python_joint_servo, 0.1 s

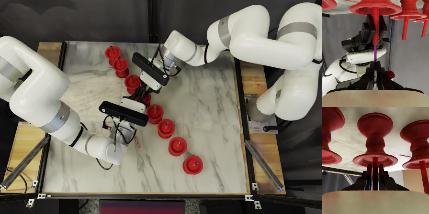R joints -18 20 -59 79 49 -129, 28 30 96, -60 51 -61, -65 -76 0, 11. L joints -30 30 -63 80 96 -148, 16 34 173, 95 -32 0, 32 95 0, 4. Camera -341 -27 947, 35 -3 -94, 1 -100 3
right.servo_j([-0.306, 0.341, -1.022, 1.377, 0.849, -2.243])
right.gripper.move(0.011)
left.servo_j([-0.532, 0.520, -1.097, 1.389, 1.683, -2.589])
left.gripper.move(0.004)

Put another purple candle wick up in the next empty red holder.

right.gripper.move(0.008)
left.servo_j([-0.532, 0.525, -1.098, 1.388, 1.680, -2.594])
left.gripper.move(0.000)
